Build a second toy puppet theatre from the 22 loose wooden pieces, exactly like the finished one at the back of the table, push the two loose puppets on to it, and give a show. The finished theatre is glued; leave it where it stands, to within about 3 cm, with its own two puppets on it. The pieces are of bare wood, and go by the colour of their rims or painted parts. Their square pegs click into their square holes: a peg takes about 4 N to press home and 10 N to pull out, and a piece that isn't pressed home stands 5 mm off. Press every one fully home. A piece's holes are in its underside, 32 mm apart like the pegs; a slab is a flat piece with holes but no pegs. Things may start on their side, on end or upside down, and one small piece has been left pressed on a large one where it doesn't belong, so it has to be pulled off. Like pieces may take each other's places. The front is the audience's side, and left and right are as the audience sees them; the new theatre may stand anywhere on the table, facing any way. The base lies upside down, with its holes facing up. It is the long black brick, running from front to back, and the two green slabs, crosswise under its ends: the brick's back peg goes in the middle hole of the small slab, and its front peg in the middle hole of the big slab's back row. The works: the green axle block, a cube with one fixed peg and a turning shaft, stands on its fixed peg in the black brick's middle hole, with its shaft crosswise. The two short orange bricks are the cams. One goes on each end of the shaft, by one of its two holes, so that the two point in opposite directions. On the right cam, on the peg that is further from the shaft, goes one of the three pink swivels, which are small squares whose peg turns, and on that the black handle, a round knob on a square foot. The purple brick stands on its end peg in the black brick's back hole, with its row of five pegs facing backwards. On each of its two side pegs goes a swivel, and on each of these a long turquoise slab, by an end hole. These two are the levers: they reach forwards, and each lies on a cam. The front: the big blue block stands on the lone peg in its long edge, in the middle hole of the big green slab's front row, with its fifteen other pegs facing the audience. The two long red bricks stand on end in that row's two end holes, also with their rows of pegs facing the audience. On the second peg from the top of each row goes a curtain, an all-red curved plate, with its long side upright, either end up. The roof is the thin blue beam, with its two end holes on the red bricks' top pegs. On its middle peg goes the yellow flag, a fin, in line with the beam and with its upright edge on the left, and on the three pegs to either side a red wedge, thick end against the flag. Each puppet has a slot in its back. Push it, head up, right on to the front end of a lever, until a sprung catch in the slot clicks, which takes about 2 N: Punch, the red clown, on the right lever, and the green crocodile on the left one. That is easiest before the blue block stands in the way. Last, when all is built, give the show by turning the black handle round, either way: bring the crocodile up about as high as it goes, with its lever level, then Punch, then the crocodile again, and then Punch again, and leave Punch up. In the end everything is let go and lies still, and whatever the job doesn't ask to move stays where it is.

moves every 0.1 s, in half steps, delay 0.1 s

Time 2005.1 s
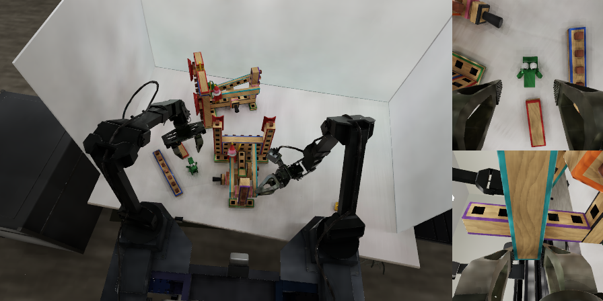C560 R525716331413506451501401487031 L466718370514596477410503457057

R499498504 L495516489
R499498506 L495516487
R497498507 L497518488
R499498506 L497518488497502503500
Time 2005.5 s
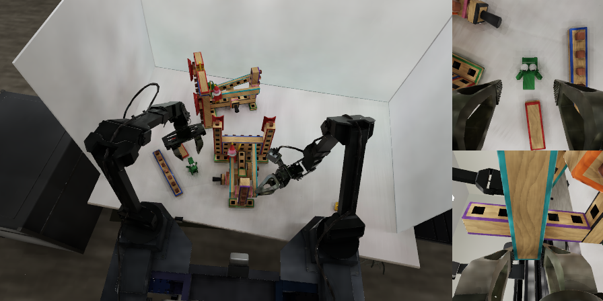C560 R525716331413506451501401487031 L466720370514596477410503456057

R499498504 L499516486
R497496507 L499518486
R499498504 L499516486
R499498506 L500512490
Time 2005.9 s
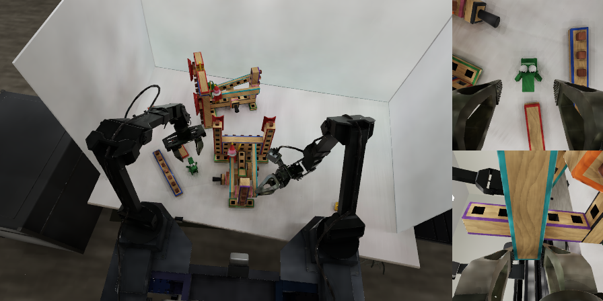C560 R525716331413506451501401487031 L466722369514596477410502456057

R499498506 L500508490
R499498504 L500506490
R499498504 L497506486
R499498506 L497506488
R497498505 L497506488
R499498506 L500506490
R499498504 L499506488
R499496504 L498506490
R499498506 L500506490
R499498504 L500504490
R499498504 L498504490
R499498506 L498504492
R499498506 L498504490
R499498504 L500504490
R499498504 L499506488
R499498504 L498506490
R499498506 L498506490
R499498504 L497506488
R497498507 L500506490
R499498504 L498504490
R499498504 L499506488
R499498506 L497506488
R499498504 L497506488
R499500504 L498504490
R499498506 L497518486497504503500
R499498504 L498530484495506505500
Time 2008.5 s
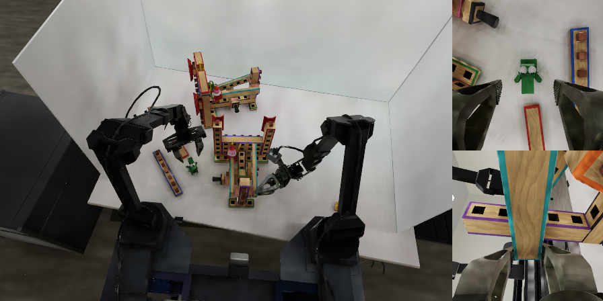C560 R525716331413506451501401486031 L466723369514596477410502456057

R499498504 L499532486495506505500
R499498504 L500532482497504503500
R499498504 L500532482
R499498504 L500530484
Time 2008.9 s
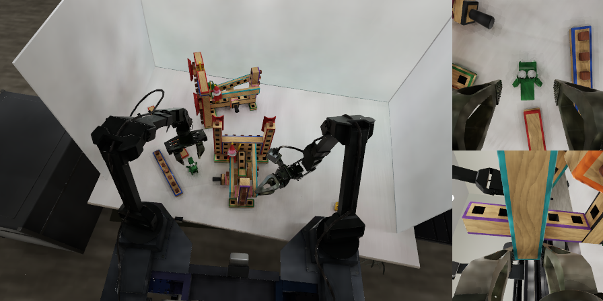C560 R525716331413506451501401486031 L466727368512596476409501458057

R499498504 L500528484
R499498504 L500526484
R499498504 L500526482
R499498504 L500522482
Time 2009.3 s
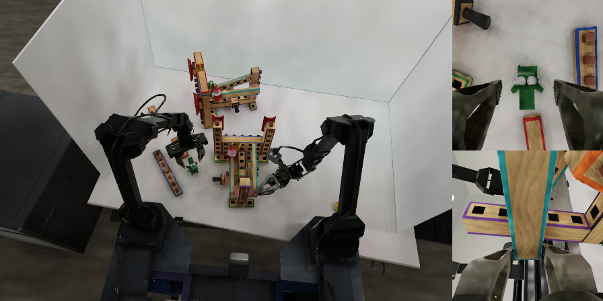C560 R525716331413506451501401486031 L466732367512596476409501458057

R499498504 L498520484
R499498504 L500520482
R499498506 L500520482
R499498504 L498520484
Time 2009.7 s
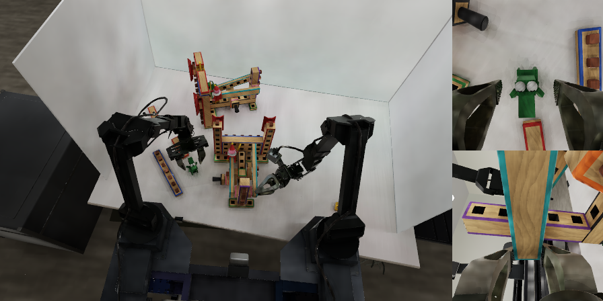C560 R525716331413506451501401486031 L467734366512596476409501458057

R499498504 L498520484
R499498504 L498514484
R499500504 L497512486
R499498504 L498514484
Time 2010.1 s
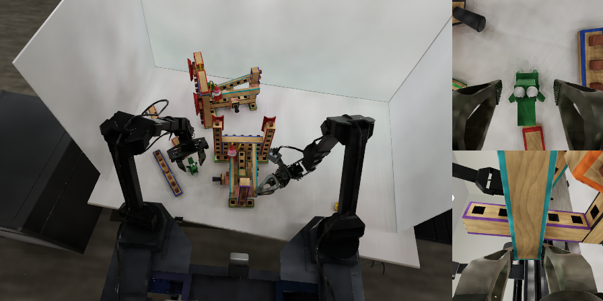C560 R525716331413506451501401486031 L467736366512596476409501458057

R499498504 L498514484
R499498504 L498516484
R499498504 L498516482
R499498504 L498516484
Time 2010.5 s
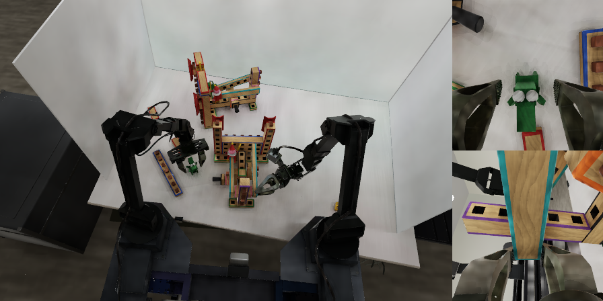C560 R525716331413506451501401486031 L467738365512596476409501458057

R499498504 L498516482
R499498506 L498512484
L498512484
L500512484
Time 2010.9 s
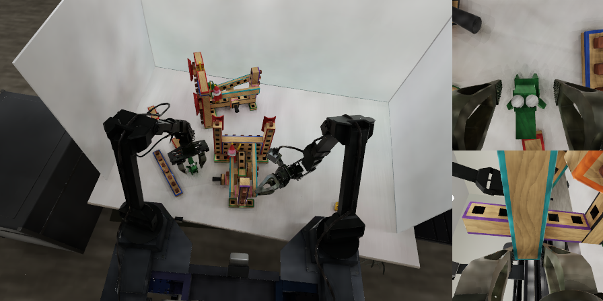C560 R525716331413506451501401486031 L467740365512596476409501458057

L499514486
L498512484
R499498504 L496506484
R499500504 L497506486
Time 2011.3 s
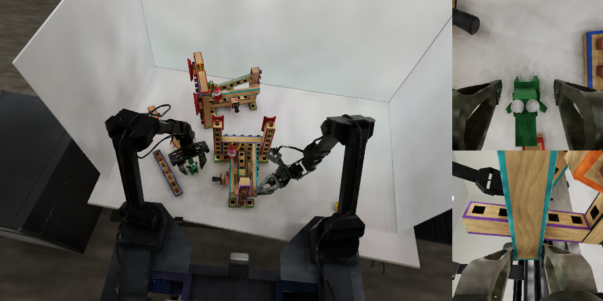C560 R525716332413506452501401486031 L467741365512596476409501458057

L498506484
L499504486
L497504486
L497504486
L497504488
L497504486
L497504486
L497504488
L496504484
L497504486
L499504486
L497504486
L497504486
L497504486
L497504486
L497504486
L497502488
L497502486
L496504484
L497504486
L498502490
L497504486
L497504488
L497504486497502503460
L497504486497502503460
L497504486497502503460
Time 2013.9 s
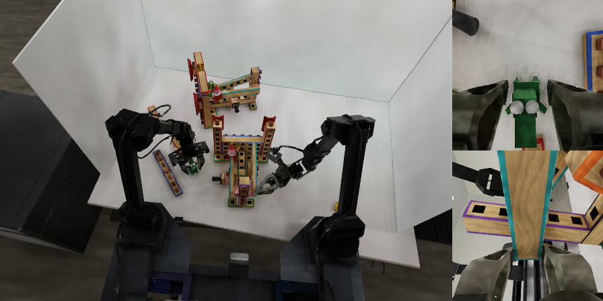C560 R524716332413506452501401485031 L467741365512596476409501459034

L497502488497500503475
L496504484497500503475
L498504490496502501475
L497504488
L497504486
L497504488
L498504490
L498504490
L495504489
L497504488
L495504487
L497504488
L495504489
L497504486
L497504488
L496504491
L498504490
L497504488
L498504492
L497504488
L497504488
L498504490
L497506488
L495504489
L498504490
L495504489
L497504488
L497504488
L498486492499500502490
L499466494
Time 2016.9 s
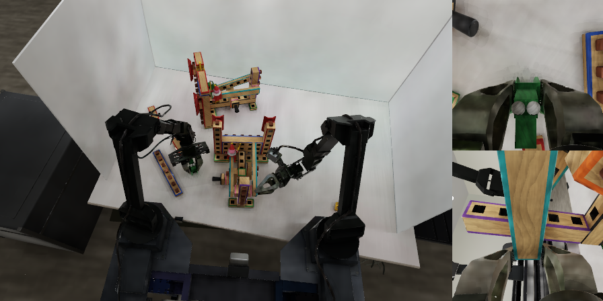C560 R524716332413506452501401485031 L467741364511596476409500459026

L495432503501496498490
L493408512503490495490
L487388513502482491490
L479376509499476488490
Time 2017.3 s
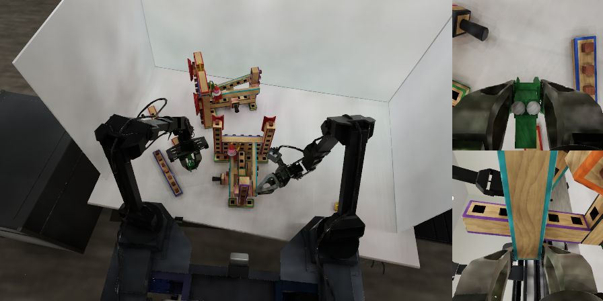C560 R524716332413506452501401485031 L467730364514596475410502457026

L476370504498476484490
L477370499498478484490
L493374516499484488490
L511378537500490492490
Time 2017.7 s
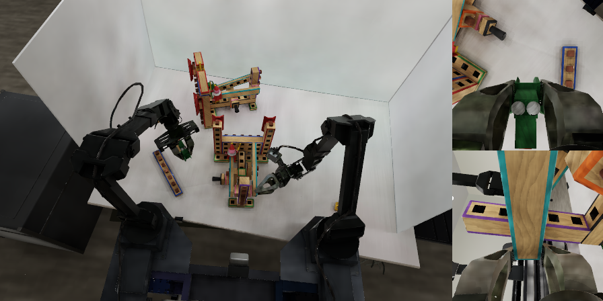C560 R524716332413506452501401485031 L464708365525594477416509446026

L531392552500500498490
L541402562499504502490
L538436551499506504490
L532464532499506504490
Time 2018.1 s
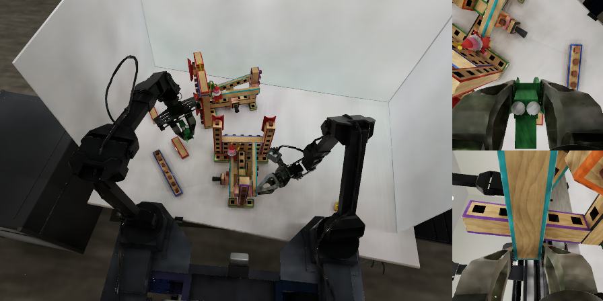C560 R524716332413506452501401485031 L468690374527593477417510445026

L525480527499504506490
L522482524499504506490
L522482524
L522484524501502504490
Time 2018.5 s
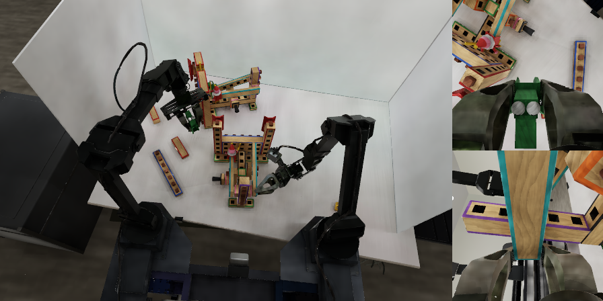C560 R524716332413506452501401485031 L473686379524594476416508447026

L522484524
L521486518501502504490
L519488518501502504490
L525488519501502506490
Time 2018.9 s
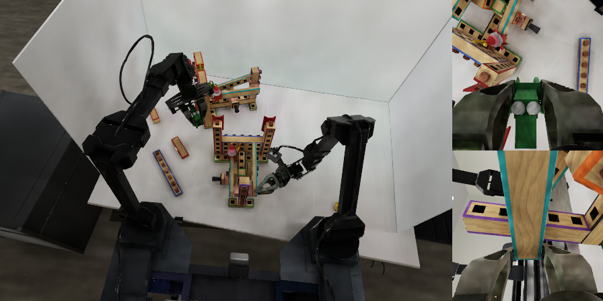C560 R524716332413506452501401485031 L476684382522594476415507448026

L527490518501504506490
L527490518499504506490
L525490519501502506490
L527488518501502506490
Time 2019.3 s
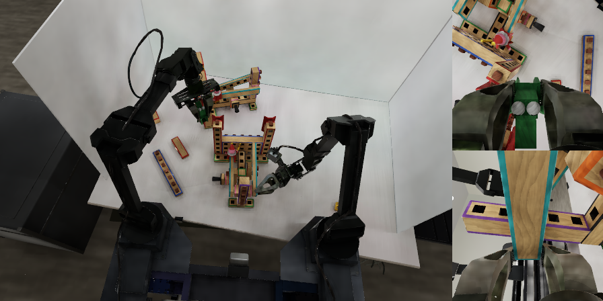C560 R524716332413506452501401485031 L481682385519595475414504450026

L527490520
L524490517501502504490
L524492513501502506490
L528492514503502505490
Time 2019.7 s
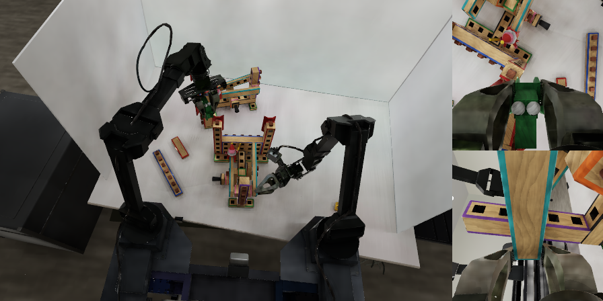C560 R524716332413506452501401485031 L485681388517595475413502451026

L532492513503502505490
L532492513503502505490
L532494515503502505490
L532492515503502505490
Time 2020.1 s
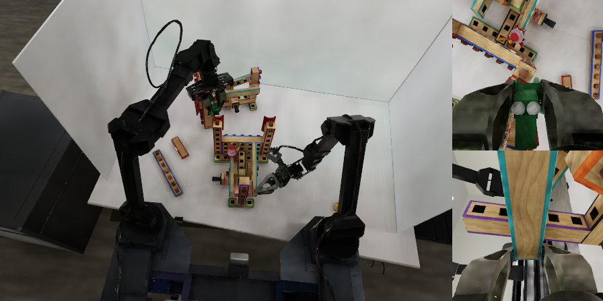C560 R524716332413506452501401485031 L490681391514596476412501452026

L532494513503502505490
L525492511
L529492508503502503490
L530496507503502503490
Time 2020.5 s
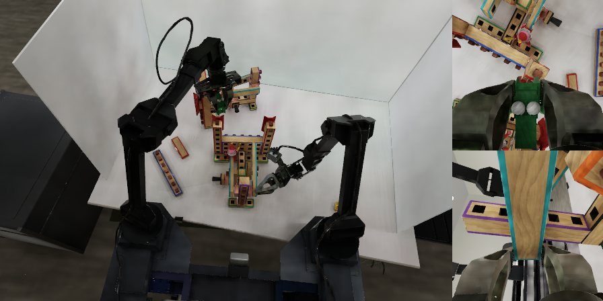C560 R524716332413506452501401485031 L495680393511597477411499454026

L532498507503502505490
L534494506505502505490
L534496504505502505490
L534496506505502503490
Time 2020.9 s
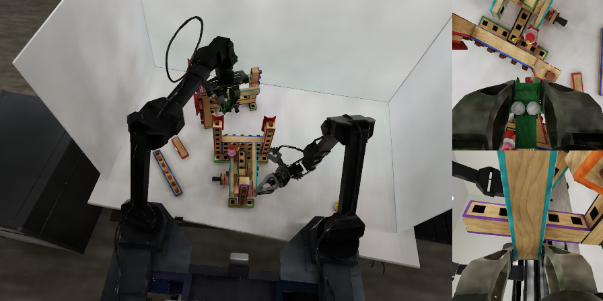C560 R524716332413506452501401485031 L501681394509597478411498455026

L534496506505502503490
L528494506
L527498502503502503490
L529500499505502503490
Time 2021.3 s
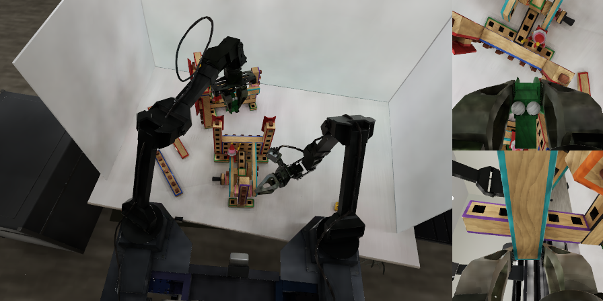C560 R524716332413506452501401485031 L506682395507597479410497456026

L533502499505502503490
L534502498507502503490
L533504501507502503490
L533502499507502503490
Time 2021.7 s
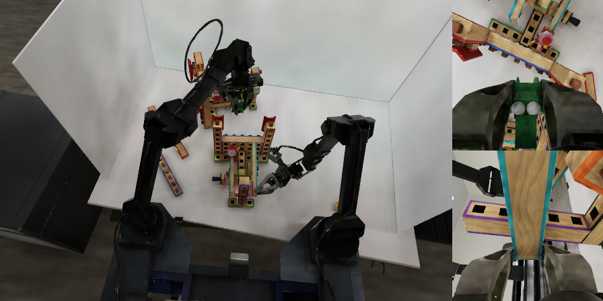C560 R524716332413506452501401485031 L511684395505598480409496458026

L535502500506502501490
L525500500
L522506497504502501490
L518512496506504499490
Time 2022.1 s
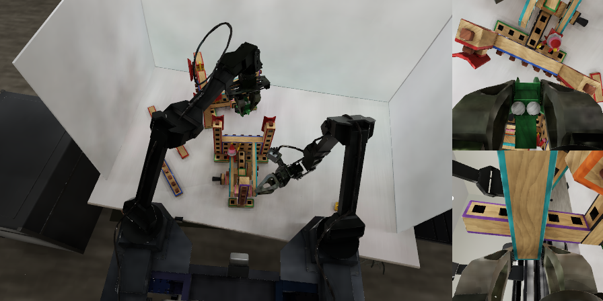C560 R524716332413506452501401485031 L516686395504598482409496460026

L517518494506506499490
L517522492504506499490
L514520491504506499490
L516524488504506499490
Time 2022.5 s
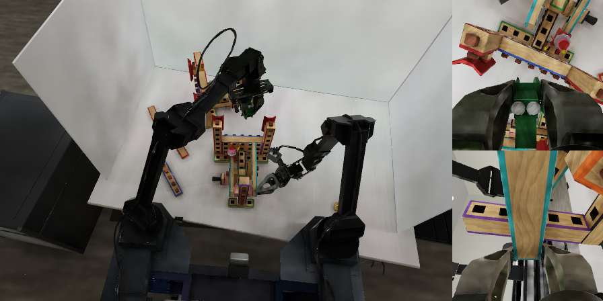C560 R524716332413506452501401485031 L519690394505599484407498462026

L514524489504508499490
L510516491504506499490
L508516490503506497490
L503522487503506497490
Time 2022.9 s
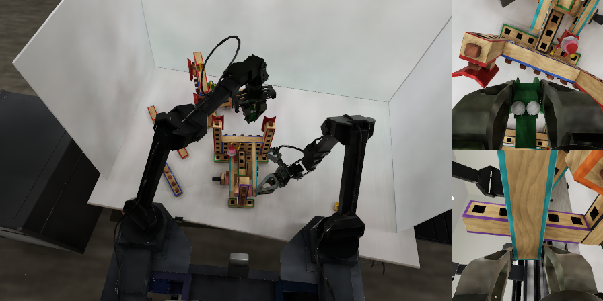C560 R524716332413506452501401485031 L522695393505599485406499465026

L503518487505506497490
L505510485507508496490
L505502485507508494490
L503500487507506494490
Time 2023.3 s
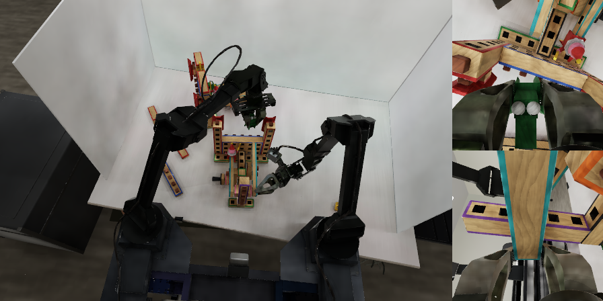C560 R524716332413506452501401485031 L523702391505599485405500469026

L502498489507504494490
L503494487505506497490
L504492489505506497490
L502492491505504497490
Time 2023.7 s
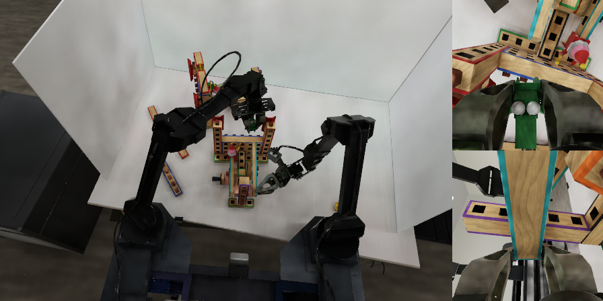C560 R524716332413506452501401485031 L523705390507599486404502471026

L502490489505504497490
L500486490505502497490
L501486485
L501484485
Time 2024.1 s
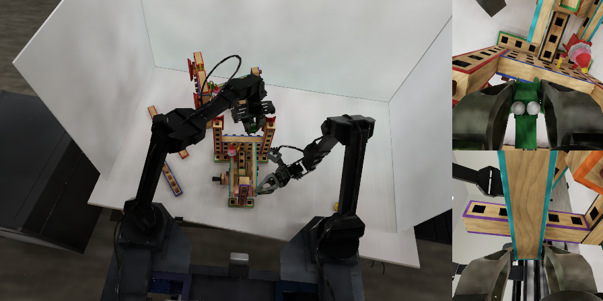C560 R524716332413506452501401485031 L523707388507599487404503472026

L501484487
L499484488
L501482487
L501482487
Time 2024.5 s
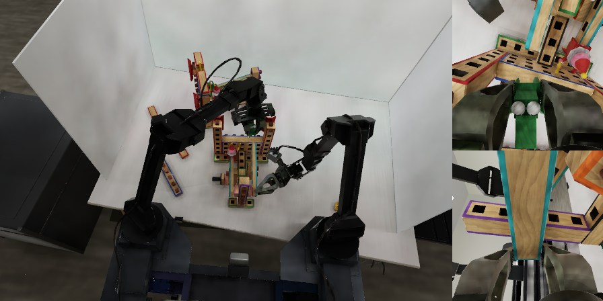C560 R524716332413506452501401485031 L523708386507599487404503473026

L501486485503502497490
L499486488
L499484488
L501484487
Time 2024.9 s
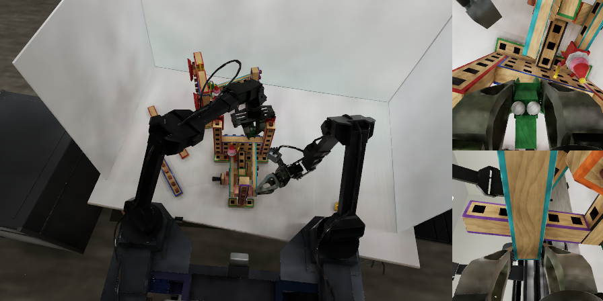C560 R524716332413506452501401485031 L523708385507599487404504473026

L501484487
L503482493
L499482496
L501480496
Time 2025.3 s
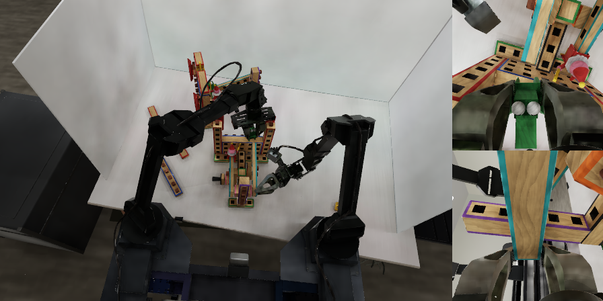C560 R524716332413506452501401485031 L523709384508599487404504474026

L501480498
L500482498
L500480498
L501480496
L501482498
L500480498
L501482496
L501480498
L501480498
L501482496
L500482498
L500480498
L501484498
L501488498
L500490498
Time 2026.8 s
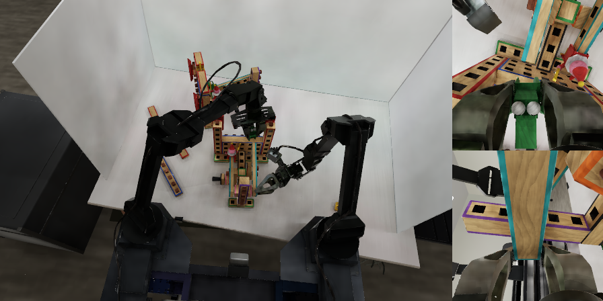C560 R524716332413506452501401485031 L523708383508599488404505474026

L500488500
L500488498
L500490498
L500490498
L500490498
L500490498
L500490498
L501490494
L498488490504500501490
L497488488
L498486492
L498488490502498501490
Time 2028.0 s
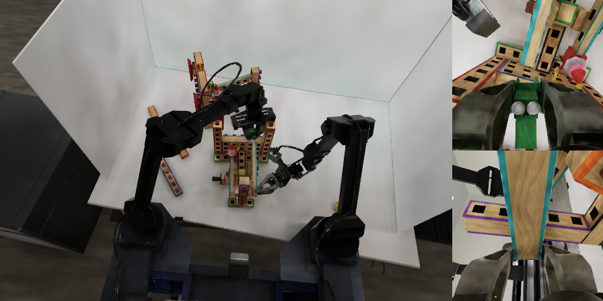C560 R524716332413506452501401485031 L523707382508599488403504475026

L498488490503498503490
L499488488
L497490488
L498490492
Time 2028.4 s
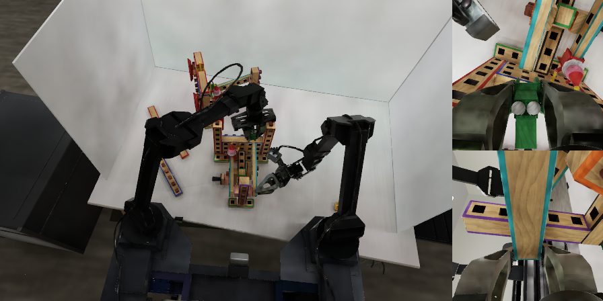C560 R524716332413506452501401485031 L523707381506599489404503474026

L498492490
L500492490
L498492490
L500490490
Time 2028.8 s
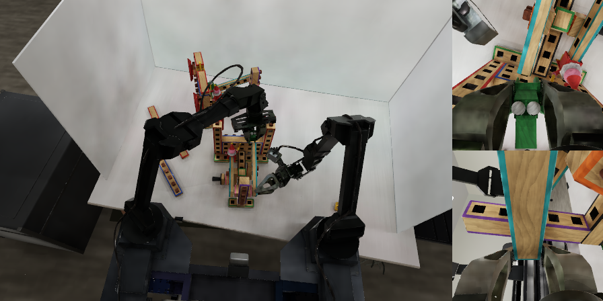C560 R524716332413506452501401485031 L522707379506599489403503474026

L498492490
L499494488
L500494492
L498494490
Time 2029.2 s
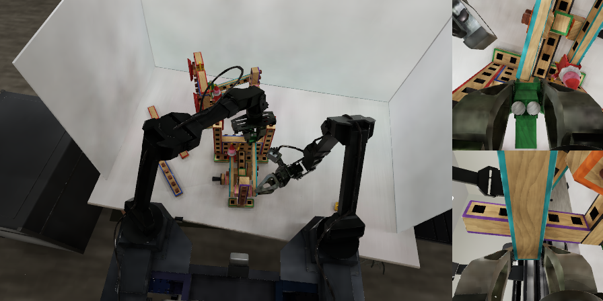C560 R524716332413506452501401485031 L522707378506599489403503474026

L498492490
L498492492
L498492490
L499496486
